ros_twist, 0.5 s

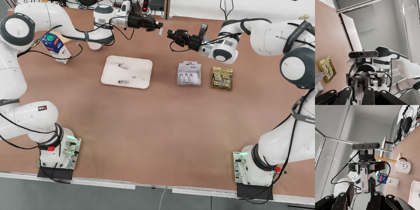R 551 -21 299, 29 96 4, 25 -3 -97, 34. L 594 32 308, -16 -99 1, -25 5 97, 16. Camera -210 -8 1085, 41 2 -91, 9 -100 2

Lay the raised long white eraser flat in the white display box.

right_twist: {linear: {x: 0.010, y: 0.044, z: 0.002}, angular: {x: 0.01, y: -0.04, z: -0.02}}
right_gripper: {position: 0.035}
left_twist: {linear: {x: 0.001, y: 0.000, z: 0.000}, angular: {x: 0.00, y: 0.00, z: 0.00}}
left_gripper: {position: 0.000}
